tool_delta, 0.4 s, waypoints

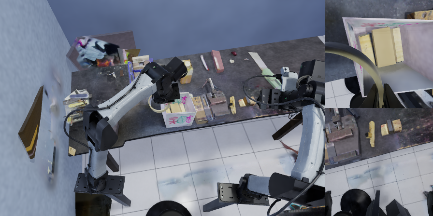R 403 616 391, 1 88 48, 100 3 -7, 98. L 29 721 471, 17 95 25, 98 -19 7, 7. Camera 927, 0 86 51, 100 0 0

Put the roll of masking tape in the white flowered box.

R500500500500500500501 L509558512497504498493
